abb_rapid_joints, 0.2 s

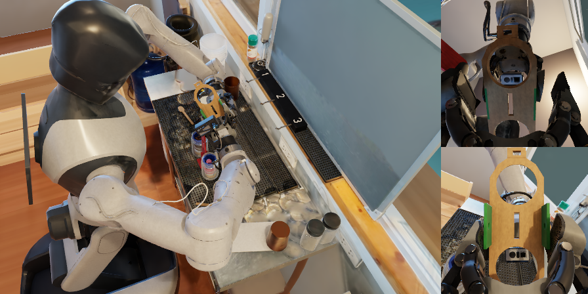R joints 33 -43 -45 -109 -32 -10 -53, 371 6 257, 1 98 21, 88 -10 45, 82. L joints -25 -52 42 -88 -134 20 -64, 402 8 212, -17 -98 0, 85 -15 50, 96. Camera 106 -749 1082, 22 58 -78, 93 -36 0
T_ROB_R: MoveAbsJ [32.6,-43.1,-45.5,-109.1,-31.7,-9.9,-52.6], vmax, fine, tool0;
T_ROB_R: g_MoveTo 81.9;
T_ROB_L: MoveAbsJ [-24.8,-51.6,42.2,-88.2,-134.4,20.2,-63.7], vmax, fine, tool0;
T_ROB_L: g_MoveTo 96.2;

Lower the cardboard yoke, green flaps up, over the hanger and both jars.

T_ROB_R: MoveAbsJ [40.3,-38.7,-48.5,-113.9,-29.3,-16.1,-43.3], vmax, fine, tool0;
T_ROB_R: g_MoveTo 41.5;
T_ROB_L: MoveAbsJ [-25.5,-48.7,43.9,-85.7,-130.6,22.3,-68.4], vmax, fine, tool0;
T_ROB_L: g_MoveTo 97.7;
